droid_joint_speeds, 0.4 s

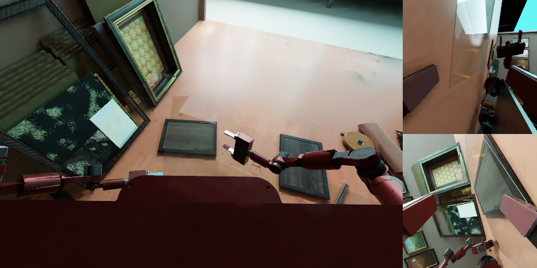R joints 145 -67 -38 59 -91 -46 97, 585 -143 134, 66 72 -21, -30 -1 -95, 92. L joints -124 -56 8 61 -13 35 64, 384 218 54, 26 -88 -39, 12 -37 92, 92. Torso joints 15. Base. Camera 95 0 907, 56 -1 -83, 1 -100 1

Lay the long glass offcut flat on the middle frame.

[0.00, 0.00, 0.00, 0.00, 0.00, 0.00, 0.00, 0.00, -0.01, -0.10, -0.03, -0.04, 0.00, -0.05, -0.02, 0.00, 0.000, 0.000, 0.000, 0.010]
